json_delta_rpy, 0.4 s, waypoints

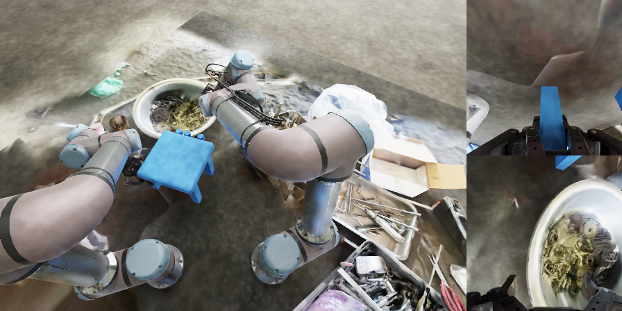R 633 11 197, 16 39 -91, 36 83 42, 87. L 306 259 127, -27 -68 -68, 93 -36 0, 31. Camera -105 -47 974, 52 -3 -85, -3 -100 1

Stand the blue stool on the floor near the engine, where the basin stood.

{"right": {"position": {"x": 0.0, "y": 0.1, "z": 0.0}, "rotation": {"roll": -0.1, "pitch": 0.0, "yaw": 0.0}}, "left": {"position": {"x": 19.8, "y": -75.2, "z": -4.5}, "rotation": {"roll": 0.0, "pitch": -0.1, "yaw": -14.8}, "grip": 0.00}}
